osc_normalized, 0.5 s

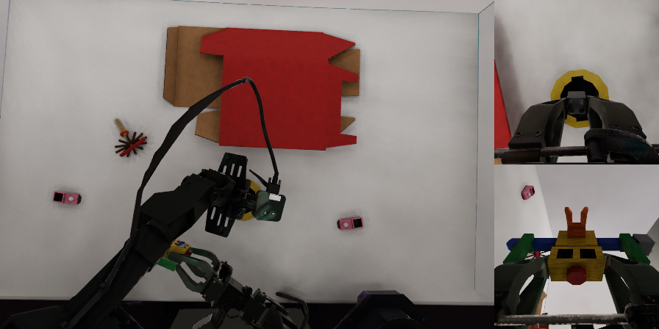R 176 108 166, 58 81 -1, 0 2 100, 59. L 281 -4 94, -8 -30 -95, -96 27 -1, 23. Camera 298 -4 854, 7 -1 -100, -1 -100 1

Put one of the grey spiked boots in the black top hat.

[0.001, -0.002, -0.003, 0.000, 0.000, 0.000, 0.43, -0.005, 0.001, -0.002, 0.000, 0.000, 0.000, 1.00]
